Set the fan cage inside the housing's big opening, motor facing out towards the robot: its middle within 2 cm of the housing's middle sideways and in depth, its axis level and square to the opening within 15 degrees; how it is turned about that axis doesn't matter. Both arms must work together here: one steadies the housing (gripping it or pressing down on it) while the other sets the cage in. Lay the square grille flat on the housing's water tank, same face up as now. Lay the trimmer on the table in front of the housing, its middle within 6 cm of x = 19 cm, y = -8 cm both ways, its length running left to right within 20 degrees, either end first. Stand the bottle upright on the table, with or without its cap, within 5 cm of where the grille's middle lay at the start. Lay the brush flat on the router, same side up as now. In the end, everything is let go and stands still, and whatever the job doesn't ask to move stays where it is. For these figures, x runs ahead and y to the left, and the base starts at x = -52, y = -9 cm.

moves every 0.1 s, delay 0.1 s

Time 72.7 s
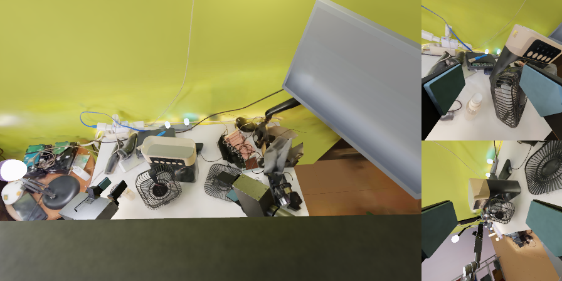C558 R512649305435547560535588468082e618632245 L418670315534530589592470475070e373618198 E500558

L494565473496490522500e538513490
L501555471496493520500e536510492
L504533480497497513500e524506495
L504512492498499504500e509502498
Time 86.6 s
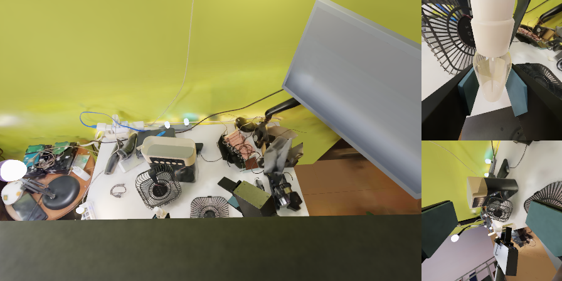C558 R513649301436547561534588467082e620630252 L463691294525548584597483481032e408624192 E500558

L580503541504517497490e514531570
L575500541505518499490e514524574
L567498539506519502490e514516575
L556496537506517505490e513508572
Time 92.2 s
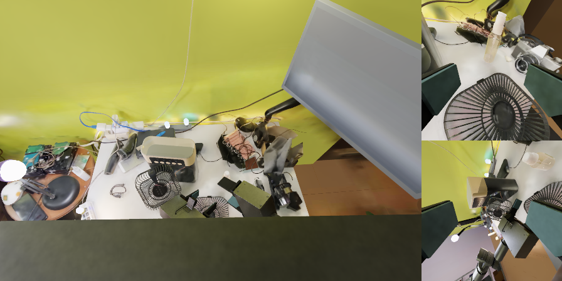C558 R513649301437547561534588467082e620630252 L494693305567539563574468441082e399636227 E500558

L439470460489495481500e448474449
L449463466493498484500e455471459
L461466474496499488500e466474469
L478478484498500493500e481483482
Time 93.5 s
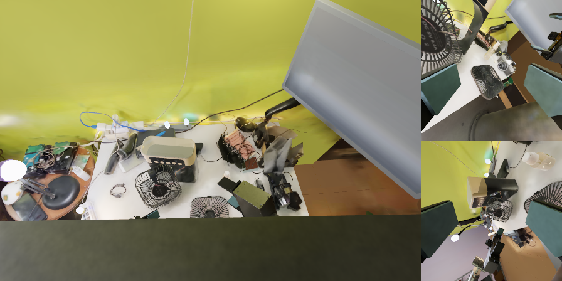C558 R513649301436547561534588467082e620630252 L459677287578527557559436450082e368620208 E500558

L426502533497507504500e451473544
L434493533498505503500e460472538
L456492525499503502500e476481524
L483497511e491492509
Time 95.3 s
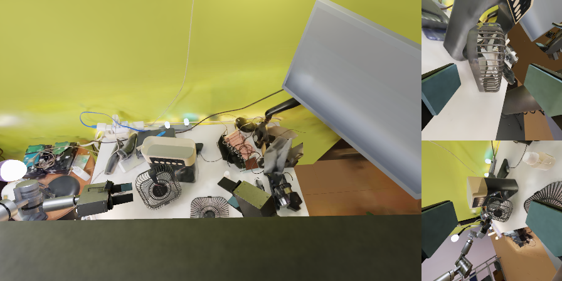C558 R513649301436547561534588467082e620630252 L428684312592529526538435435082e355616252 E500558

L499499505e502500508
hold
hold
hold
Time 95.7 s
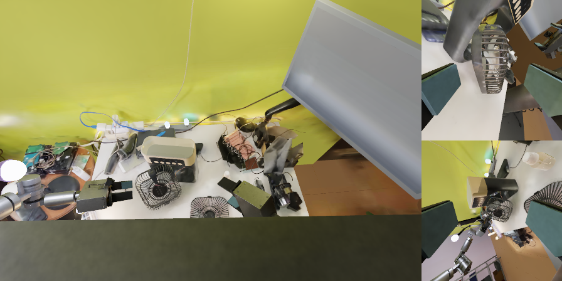C558 R513649301436547561534588467082e620630252 L428684314593528523536434434082e357616257 E500558

hold
L506502501
L512504503
L513505503
L513504503
L513504502
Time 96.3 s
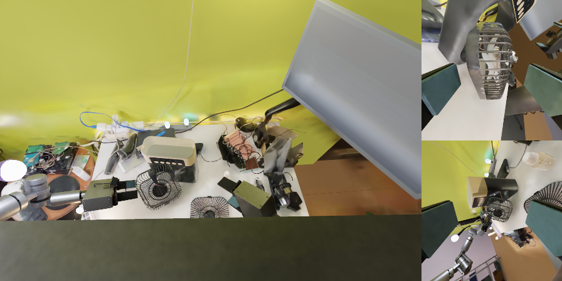C558 R513649301436547561534588467082e620630252 L432685315593528523536434434082e359617258 E500558

L512505502499500499500
L508503502
L509502503
L510503502
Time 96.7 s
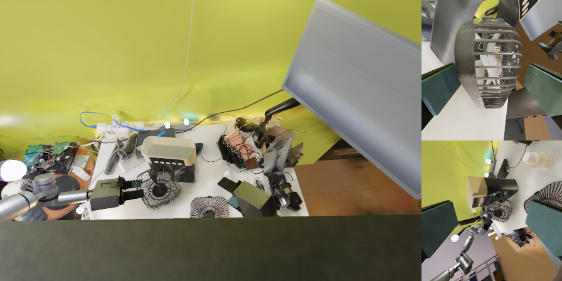C558 R513649301436547561534588467082e620630252 L437687316593527523536434434082e362619259 E500558

L508502501
L503501501500500500460
L500500501500500500460
L500500500500500500470
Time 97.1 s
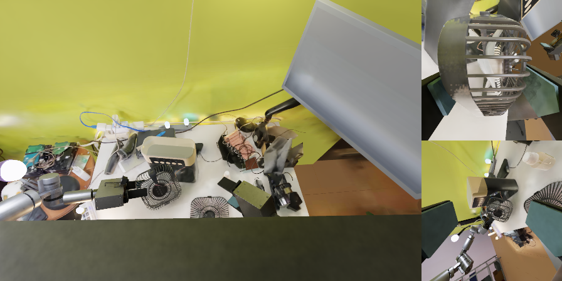C558 R513649301436547561534588467082e620630252 L440688316593527523536434434066e363620260 E500558

L500500500500500500484
L500500500500500500484
L500500500500500500484
L501497498506500504490
L502494496512500507490
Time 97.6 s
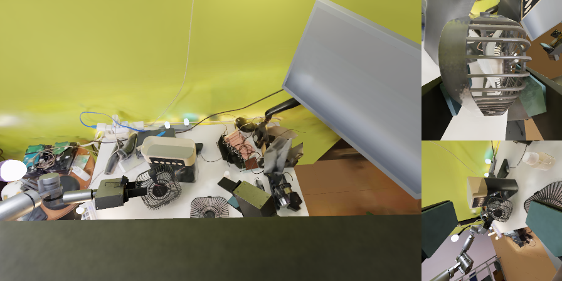C558 R513649301437547561534588467082e620630252 L440687317593528524537435433052e363620259 E500558

L501494492513500507490
L502494492513499507490
L502494492513499507490
L503495492513499507490
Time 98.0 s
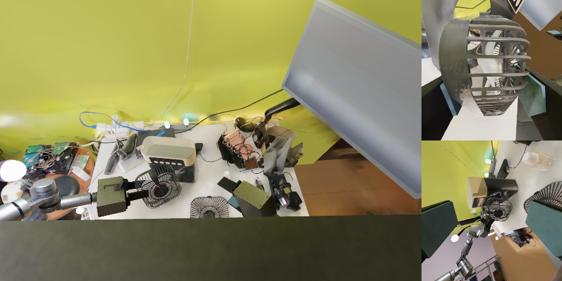C558 R513649301436547561534588467082e620630252 L441685315589533531544455422052e357618250 E500558

L503497493511499506490
L501499494508499505490
L501498496506499504490
L502498496505500503490
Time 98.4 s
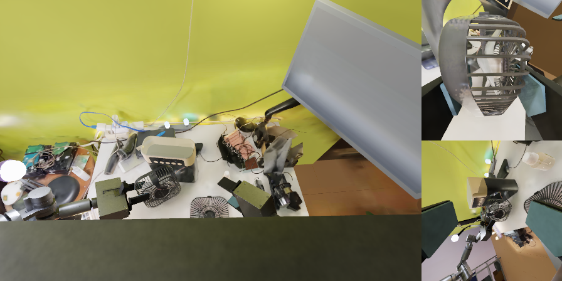C558 R513649301436547561534588467082e620630252 L442684313585536538549471418052e355617244 E500558

L501500498503500502490
L500500498503500502490
L501499498505500502490
L501499497505499502490
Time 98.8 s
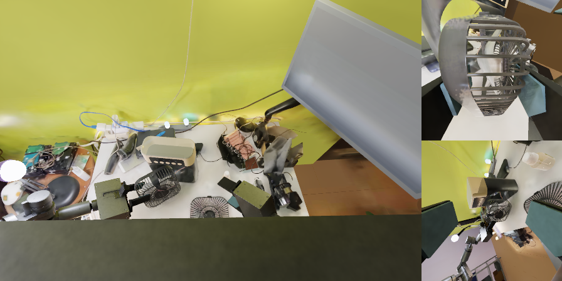C558 R513649301436547561534588467082e620630252 L442683312584537541550479416052e354617241 E500558

L501499497504499503490
L502500497504500503490
L501500498504500502490
L501499498504499502490
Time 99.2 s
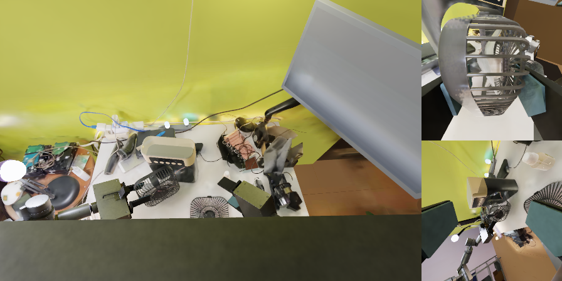C558 R513649301436547561534588467082e620630252 L442683311582537544552487415052e354617238 E500558

L501499498504499502490
L501500497504500502490
L502500498504500502490
L502500498504499502490
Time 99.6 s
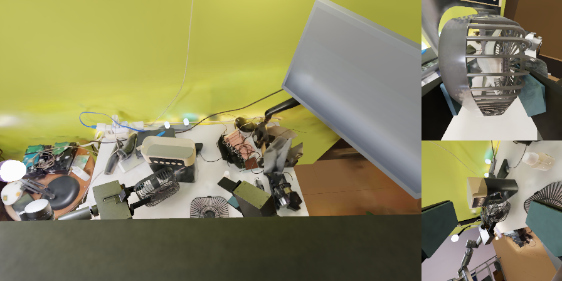C558 R513649301436547561534588467082e620630252 L443683310580537547553494415052e355618234 E500558

L501499498504499503490
L501500498502500502490
hold
hold
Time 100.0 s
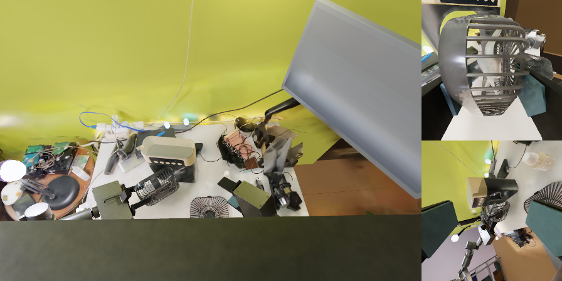C558 R513649301436547561534588467082e620630253 L443682310578537550554500416052e356618232 E500558

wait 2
R496500505e498500506
R485499518501499500500e487499522
R470495535e474496540
R459487548502498500500e463490555
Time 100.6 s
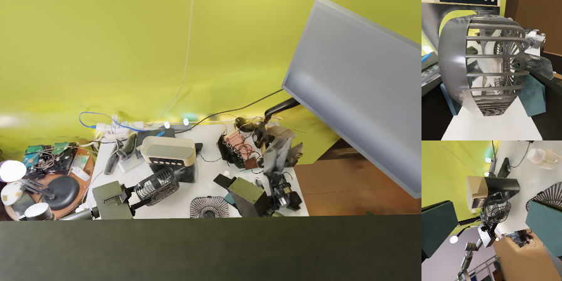C558 R508650306436548560535588467082e616629259 L443682310578538550554500416052e356618232 E500558

R454478552503498500500e458481561
R454471551503499499500e456473559
R457466544503498499500e458469551
R465468533e467471538
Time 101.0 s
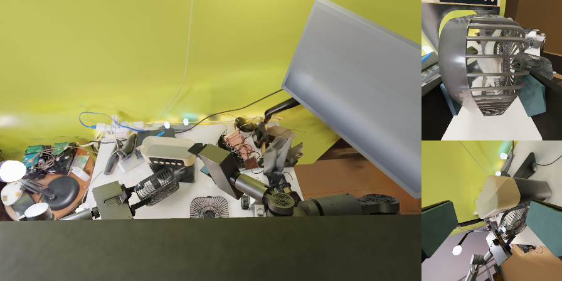C558 R489642327435547560537588470082e599622282 L443682310578538550554500416052e356618232 E500558

R478479519e479480523
R491491507e491492508
R498498501
hold
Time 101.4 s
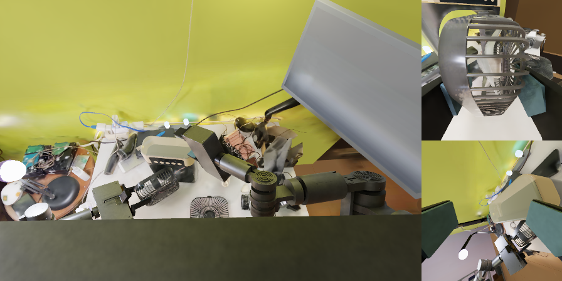C558 R481634334435546560537589472082e590613292 L443682310578538550554500416052e356618232 E500558

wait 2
R490503504499498499500e494489511
R473507516495497498500e480464531
R468505531493499497500e471446540
R479497532496501497500e476453530
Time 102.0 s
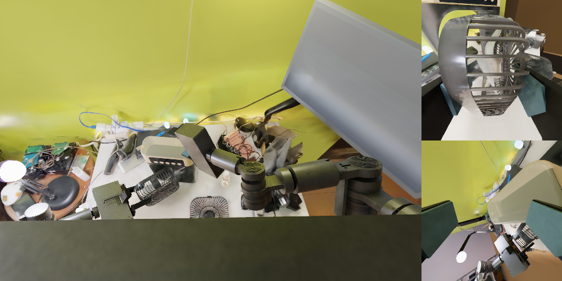C558 R474637338434552555539586467082e586606298 L443682310578538550554500416052e356618232 E500558

R492494516e490479512
R498498502
hold
hold
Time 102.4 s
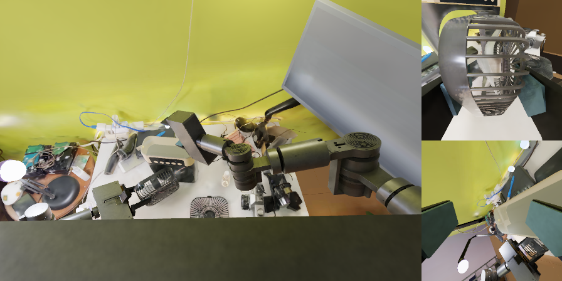C558 R470635345436553555541585465082e580596305 L443682310578538550554500416052e356618232 E500558

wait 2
R500506499
R499511498 L500500501
R498514497 L501501501
R498511497e499515490
R500507499e500513491 L502500504
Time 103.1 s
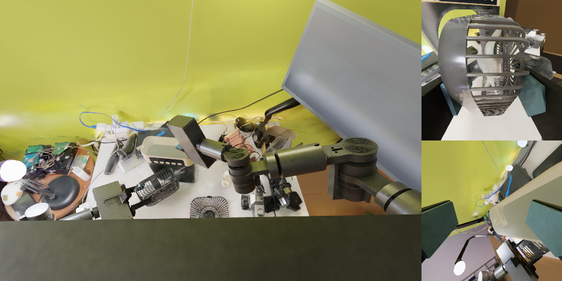C558 R469640344436553555541585466082e580598303 L443683310578538550554500416052e356619233 E500558

R501506499 L504500506
R501504499 L506500509500499500490
R501503499 L508500511
R501503499 L508499512
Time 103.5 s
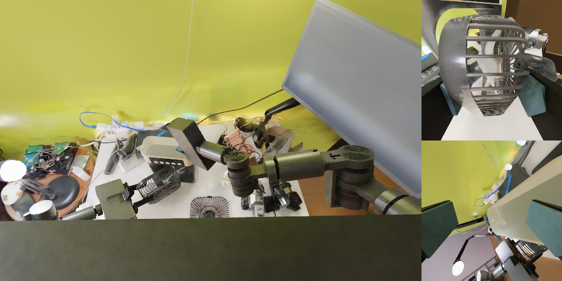C558 R469641344436553555540585466082e580602301 L445683313578538550554500416052e356619235 E500558

R502503499 L508500512500499500490
R501503499 L505500508
R501503499 L505499507
R501502499 L507500510
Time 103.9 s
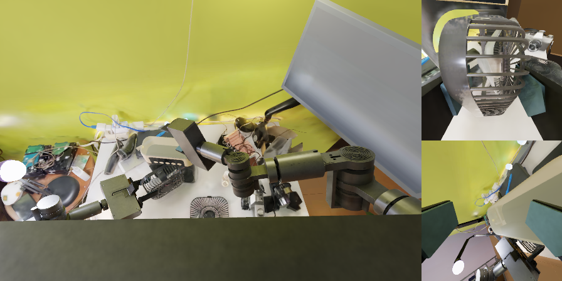C558 R469641343435552555540585466082e580602300 L448683317577538551555500416052e358620240 E500558

R500502499 L508500512500499499490
R501502500 L508499512
R501502500e501505496 L507500510
R501502500e500505496 L507500511500499500490
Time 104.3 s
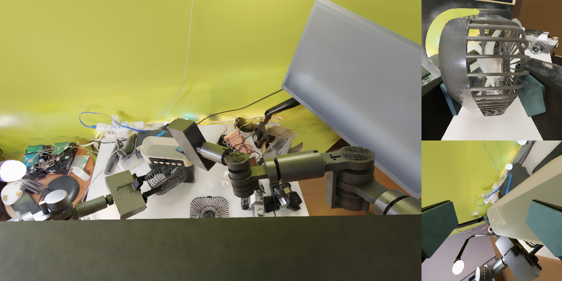C558 R469641343435552555540585466082e580602300 L451683321577537551555500417052e360621244 E500558

R500503499 L508499512
R500502499 L508499511
R501502500 L508500512500499500490
R501502500 L506500509
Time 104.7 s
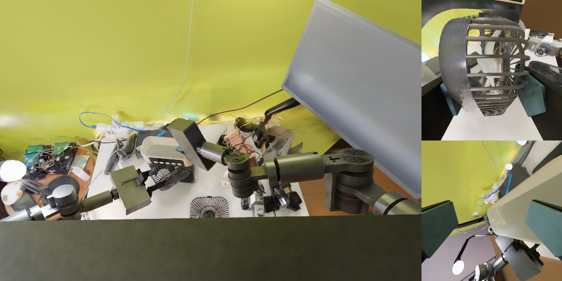C558 R469641343435552555540585466082e580603299 L454683326577537552557500418052e362622249 E500558

R501502499 L503501504
R500502499 L501504501501500501490
R500502500 L501505500
R501502500 L501505500502500501490
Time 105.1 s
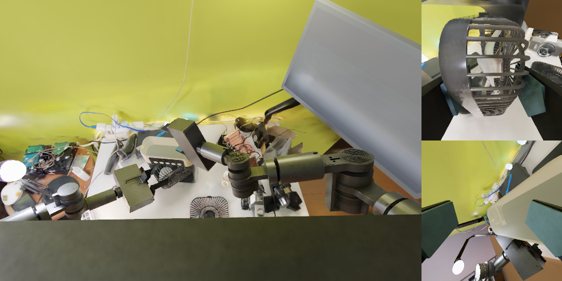C558 R469641343435552555540585466082e580603299 L456684328576538553557500418052e363623251 E500558

R501502499 L500503500502500501514
R501502499 L500501500500500500508
R501502500
R500502500
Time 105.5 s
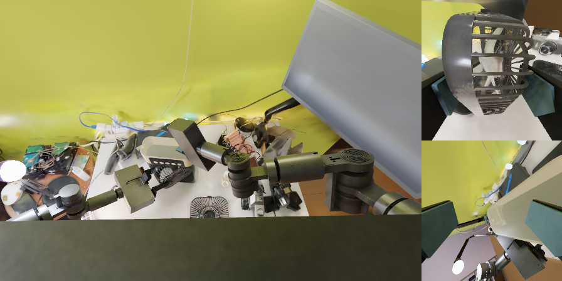C558 R469641343435552555540585466082e580603299 L456685328576537553557502418062e365624249 E500558

R500502500
R501502500
R501502500
R501502499 L498500499499493501500
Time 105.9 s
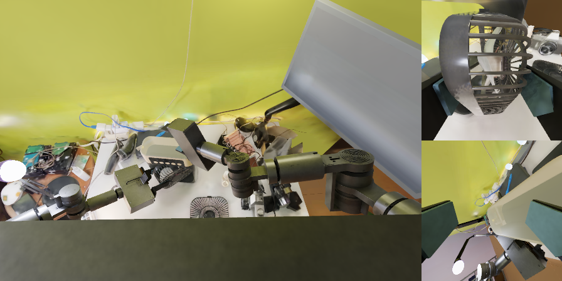C558 R469641343435552555540585466082e580603299 L456685328576537553557502418060e364624249 E500558

R501502499 L496499497497487502500
R501502500 L496500494496487502506
R500502500 L496500495497487502506
R500502500 L497499495497487502505
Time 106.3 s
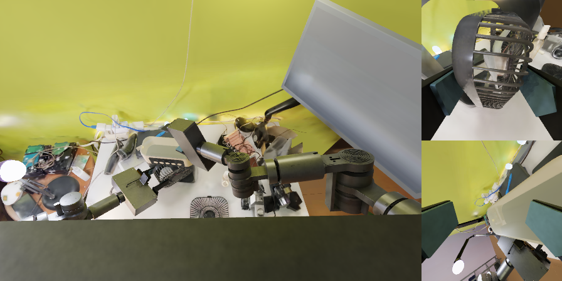C558 R469641343435552555540585466082e580603299 L454684328566541564569501428063e363623248 E500558

R501502500 L496499495496486502500
R501502499 L497499495496486502505
R501502499 L498500495496487502500
R500502500 L497505495496485502505
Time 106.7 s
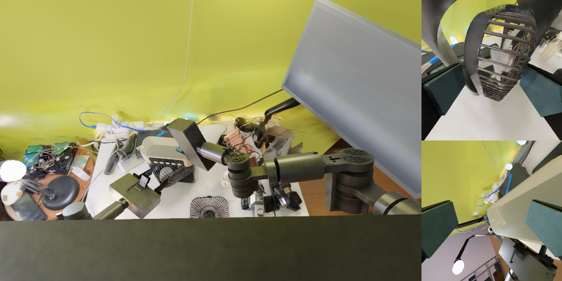C558 R469641343435552555540585466082e580603299 L451684326546547575585501447071e367626243 E500558

R500502500 L497508494496483501500e532518469
R501502500 L499509493495483501500e537517468
R501502500 L498510493494483501500
R501502499 L499509493495483501507
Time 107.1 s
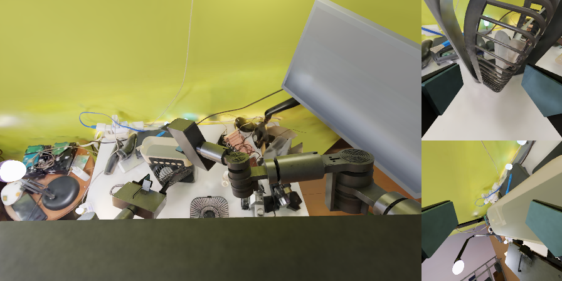C558 R469641343435552555540585466082e580603299 L450688323526554580595500470075e380633233 E500558

R501502499 L499509494495483501507
R500502500 L498505499497488500500
R500502500 L496501503499493499500
R501502499 L491500506500495500500
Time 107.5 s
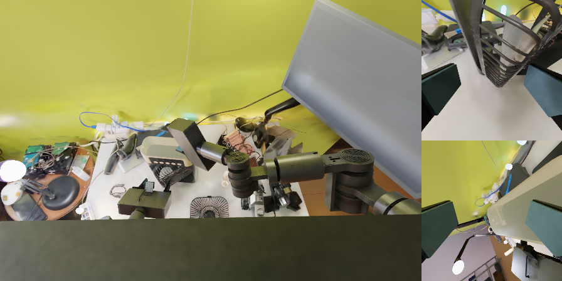C558 R469641343435552555540585466082e580603299 L449690322509558581599500489082e393636227 E500558

R501502499 L490500508500496500500
R501502500 L493500506
R501502500 L494500507
R500502500 L493500510
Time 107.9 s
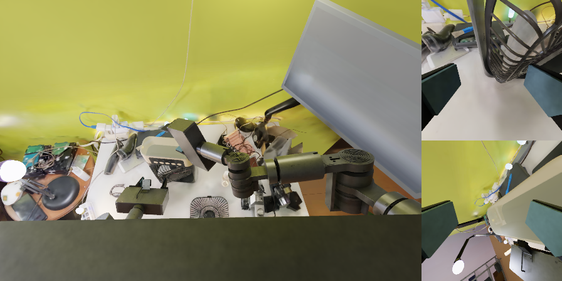C558 R469641343435552555540585466082e580603299 L445690325504559581600500495082e394636228 E500558

R500502500 L493500510
R501503499 L494500510
R501502500 L494500512
L495499510
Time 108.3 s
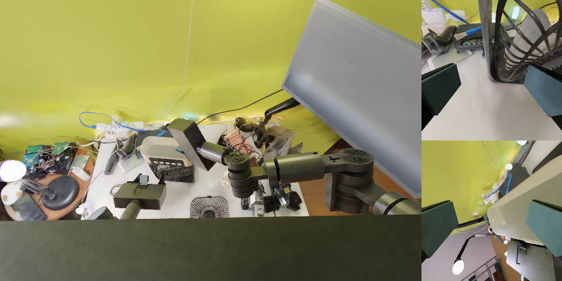C558 R469641343435552555540585466082e580603299 L442690328504559581600499495082e392636231 E500558

R501502499 L495499511
R501502499 L495500513
R500502500 L496500511
R500502500 L498500503
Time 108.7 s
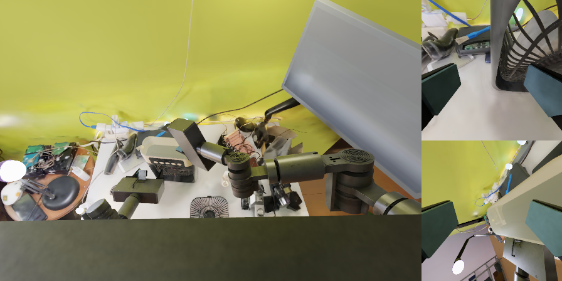C558 R469641343435552555540585466082e580603299 L440690334504559581600499495082e390636235 E500558

R501502500 L500500497
R501502499 L500500496
R501502499 L500500495
R500500500 L500499492
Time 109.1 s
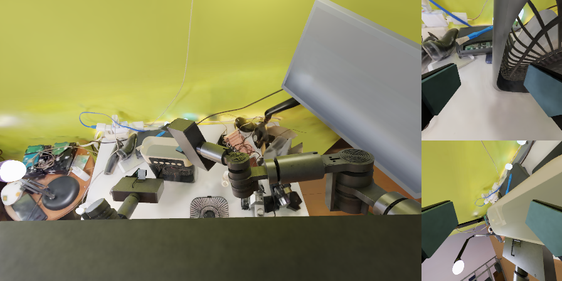C558 R469641343435552555540585466082e580603299 L440690333504559581600499495082e390636235 E500558

R499498501 L499499490
R499497502 L499499490
R499497502 L499499490
R499498501 L499499494
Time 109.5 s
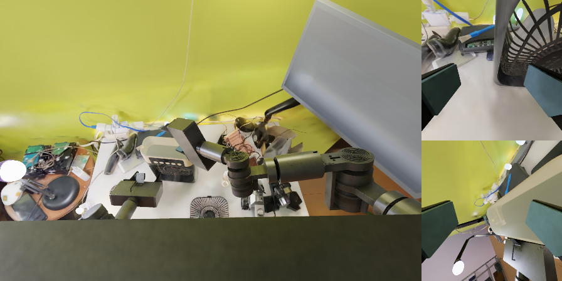C558 R469641343436553555540585465082e580603300 L439689330504559581600500495082e389635232 E500558

R499493500 L500495497500500500463
R500488500 L500489497500500500463
R500486500 L500488496500500500479
R500486500e500499501 L500488496500500500495
